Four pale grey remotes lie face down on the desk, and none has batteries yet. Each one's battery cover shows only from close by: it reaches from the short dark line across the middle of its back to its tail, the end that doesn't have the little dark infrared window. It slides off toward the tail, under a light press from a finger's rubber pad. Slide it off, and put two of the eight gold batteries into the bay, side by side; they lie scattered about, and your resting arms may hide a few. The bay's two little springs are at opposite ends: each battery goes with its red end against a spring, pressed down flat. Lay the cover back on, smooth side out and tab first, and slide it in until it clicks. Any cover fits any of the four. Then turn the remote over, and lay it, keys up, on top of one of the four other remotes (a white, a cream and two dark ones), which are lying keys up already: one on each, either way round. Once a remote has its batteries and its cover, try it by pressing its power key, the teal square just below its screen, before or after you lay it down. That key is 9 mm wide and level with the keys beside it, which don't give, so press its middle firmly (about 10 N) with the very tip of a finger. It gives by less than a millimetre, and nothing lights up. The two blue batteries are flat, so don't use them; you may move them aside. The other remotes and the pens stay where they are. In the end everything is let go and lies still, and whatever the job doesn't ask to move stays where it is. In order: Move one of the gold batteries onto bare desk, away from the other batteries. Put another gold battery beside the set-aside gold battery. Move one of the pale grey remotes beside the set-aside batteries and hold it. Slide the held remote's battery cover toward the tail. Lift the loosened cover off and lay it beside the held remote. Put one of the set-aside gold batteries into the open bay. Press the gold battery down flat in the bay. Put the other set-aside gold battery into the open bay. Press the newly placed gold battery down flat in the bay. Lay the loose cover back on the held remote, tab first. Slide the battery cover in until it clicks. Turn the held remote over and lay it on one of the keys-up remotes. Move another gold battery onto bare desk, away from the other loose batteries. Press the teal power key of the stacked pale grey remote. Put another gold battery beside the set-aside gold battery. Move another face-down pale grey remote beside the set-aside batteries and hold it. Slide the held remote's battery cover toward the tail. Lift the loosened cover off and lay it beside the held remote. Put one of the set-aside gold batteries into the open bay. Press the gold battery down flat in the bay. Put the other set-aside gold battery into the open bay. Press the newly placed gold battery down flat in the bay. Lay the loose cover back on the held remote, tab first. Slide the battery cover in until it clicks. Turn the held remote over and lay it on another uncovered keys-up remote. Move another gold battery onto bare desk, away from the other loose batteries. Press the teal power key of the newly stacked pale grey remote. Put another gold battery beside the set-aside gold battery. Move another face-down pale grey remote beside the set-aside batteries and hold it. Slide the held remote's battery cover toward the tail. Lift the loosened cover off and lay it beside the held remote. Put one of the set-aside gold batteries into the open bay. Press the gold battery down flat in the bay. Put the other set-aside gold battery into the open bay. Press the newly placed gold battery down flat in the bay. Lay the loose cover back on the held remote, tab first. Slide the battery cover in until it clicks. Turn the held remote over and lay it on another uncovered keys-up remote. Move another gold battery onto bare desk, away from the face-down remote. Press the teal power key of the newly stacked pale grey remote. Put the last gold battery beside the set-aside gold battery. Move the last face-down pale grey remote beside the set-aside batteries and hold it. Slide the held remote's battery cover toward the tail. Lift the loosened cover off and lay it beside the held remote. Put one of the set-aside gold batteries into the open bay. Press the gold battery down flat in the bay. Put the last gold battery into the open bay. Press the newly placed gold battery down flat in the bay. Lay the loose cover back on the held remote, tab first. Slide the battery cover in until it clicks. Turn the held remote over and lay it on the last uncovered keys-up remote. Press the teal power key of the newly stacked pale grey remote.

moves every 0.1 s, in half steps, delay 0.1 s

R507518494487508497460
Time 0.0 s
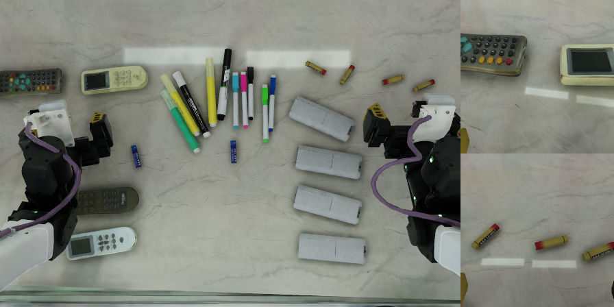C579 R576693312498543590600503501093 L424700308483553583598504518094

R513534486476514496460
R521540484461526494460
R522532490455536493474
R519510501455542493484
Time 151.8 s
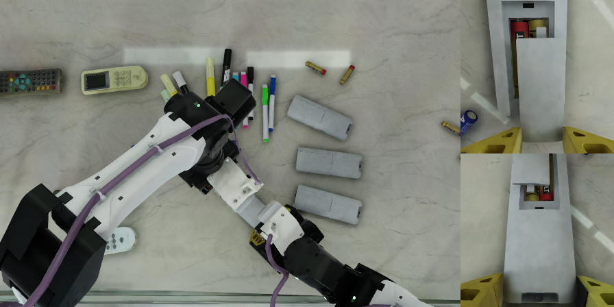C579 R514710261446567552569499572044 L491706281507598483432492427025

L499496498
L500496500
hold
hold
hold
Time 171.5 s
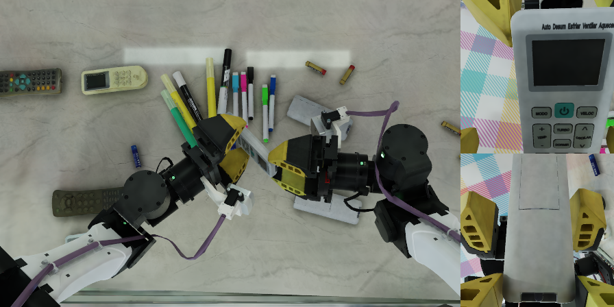C579 R514670281402515511510594467044 L506673293578510562511595470081

L500512500
L500508500
L500506500
hold
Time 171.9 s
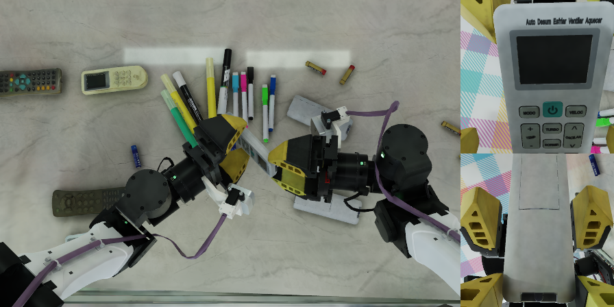C579 R514670281402515511510594467044 L506674293578512562510595469081

hold
hold
hold
hold
L500500500500500500460
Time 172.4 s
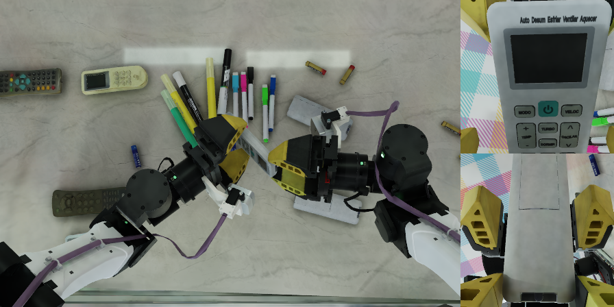C579 R514670281402515511510594467044 L506675293578512561510595469081

L500500500500500500460
L500500500500500500474
L498496501502500499492
L498496501502500499492
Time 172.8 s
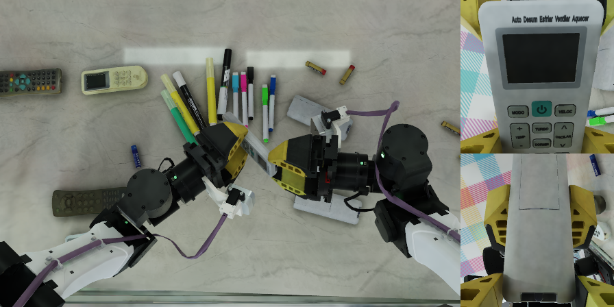C579 R514670281402515511510594467044 L506675293578513561509594468044

L500496500502500499492
L500496500
L498496501
L498496501
L498496501
L500496500
L500496500
L500496500
L500496500
L500496500
L500496500
L502496499
L501496498
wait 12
R500500500500500500518
R500500500500500500518
R500500500500500500513
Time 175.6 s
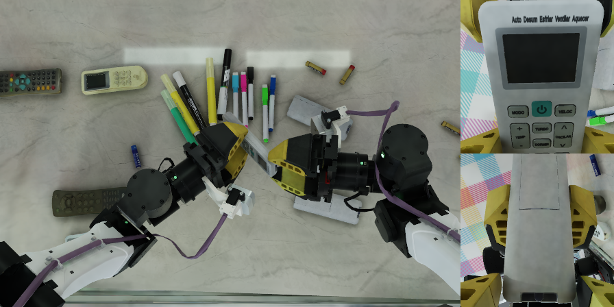C579 R514670281402515511510594467054 L506675293578513561509595469044

hold
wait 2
R513506493494498500500
R523510486487496497500
R551516481480500495500
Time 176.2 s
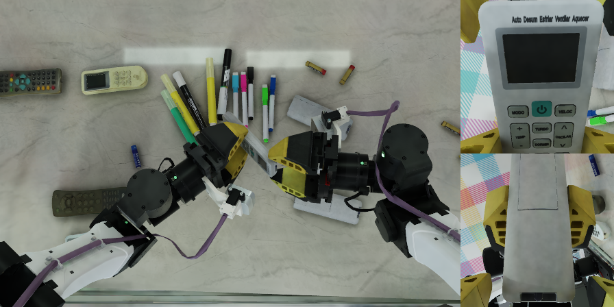C579 R515671281402515511511593466061 L506675293578513561509595469044

R569516472478502493500
R583510468491506488500 L488514501491496506490
R586516463498508484500 L477532500483494515490
R585526468513514470500 L450548499474488527490
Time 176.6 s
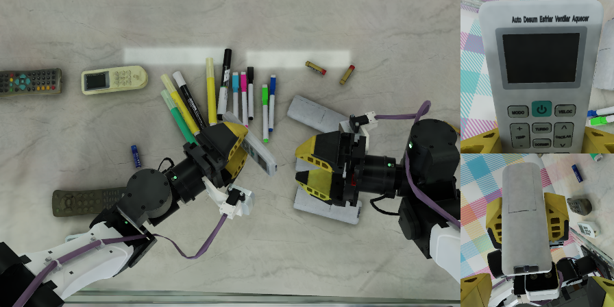C579 R526672281404521517512590458061 L506675293578513561509595469044

R585532476524518457500 L425568497464482538490
R592534482532518440500 L396576498459476548490
R604538487535516427500 L381582496456474553490
R627546490536506406500 L376584491452472554490
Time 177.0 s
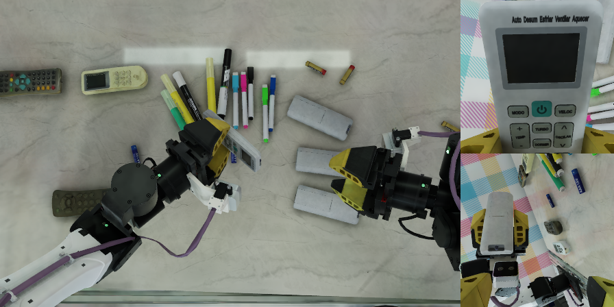C579 R541676279413537531525590465061 L496674295570526566503592462044

R643556486532496391500 L373582488452474554490
R666558486523476374500 L371576488450474552490
R679560482514460364500 L369558491449474550490
R686560485496438365500 L366548492446474547490
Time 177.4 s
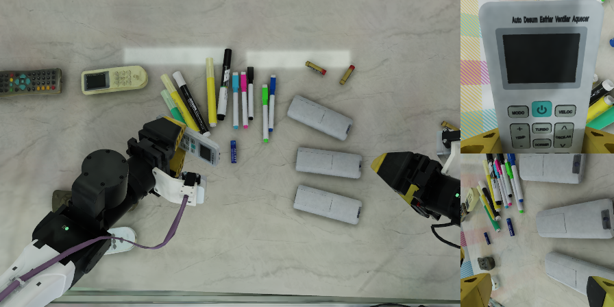C579 R564682281442569543567571477061 L477679296552550569492584446044

R687566480478422369500 L360546485444474546490
R678564485463408388500 L350550479435476546490
R668560487452400403500 L345550474431476543490
R633552494453408432500 L341552475423478539490
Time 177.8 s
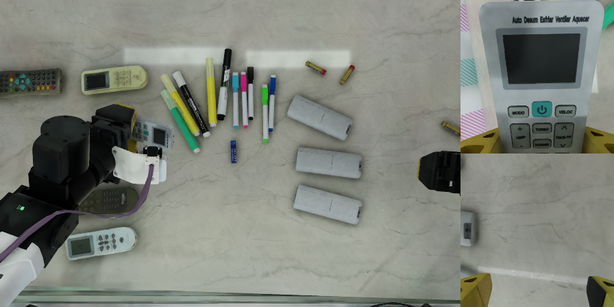C579 R591692283481595525598519503061 L456679300530569566489571430044

R603548498457418453500 L338564472416478534490
R562536492468440473500 L341572467412482527490
R537528490476458488500 L348568463410484521490
R517516487484476494500 L360564462413488514490
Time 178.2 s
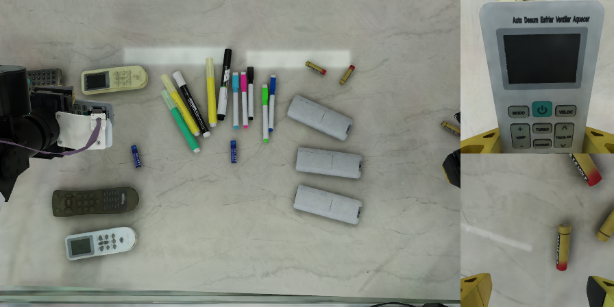C579 R606700286498600504593500537061 L429682306508588547495547412044

R512510491489486497500 L372560461415490508490
R508504490491492498500 L386558457422492502490
R506502490493496498500 L396556457427492496490
R506502490493496498500 L420554463438494493490
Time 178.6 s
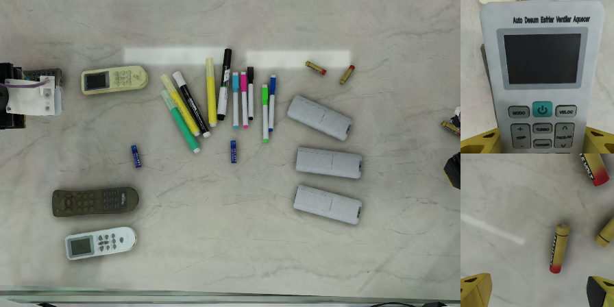C579 R607702286499600502590500543061 L405687313498597524503524403044

R506502492493498498500 L439552470446496491490
R506502490493498498500 L471548468456500491490
R504502493494498500500 L491544467463502491490
R502500493494500500500 L507538457465504491490
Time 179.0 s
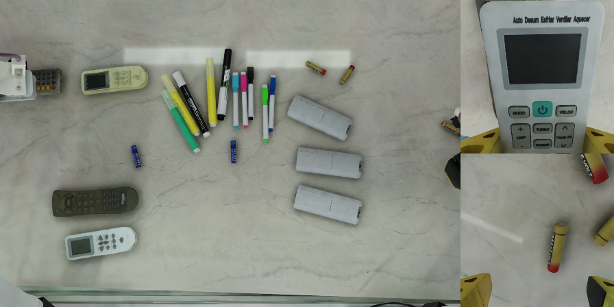C579 R607702286500600501590500544061 L393691318496599514507514401044

R500498494 L509534456466502490490
R498498494 L512532451466502490490
R497500495 L513532447466502490490
R497500497 L515534445466502490490
